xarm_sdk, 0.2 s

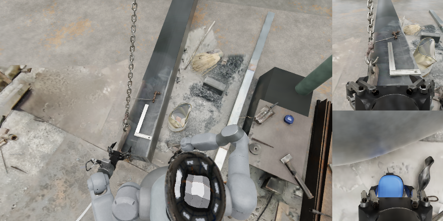R 282 -49 21, -16 6 -99, 34 94 0, 62. L 303 337 404, 79 -21 -58, -27 -96 -1, 97. Camera 19 57 1546, 41 2 -91, 1 -100 -2
right.set_servo_cartesian([281.6, -49.1, 20.6, 180.0, -9.8, 160.3])
right.set_gripper_position(548)
left.set_servo_cartesian([303.3, 337.5, 404.1, -178.9, -54.7, -16.3])
left.set_gripper_position(850)

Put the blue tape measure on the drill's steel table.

right.set_servo_cartesian([289.2, -47.9, 57.6, 180.0, -9.7, 159.7])
right.set_gripper_position(185)
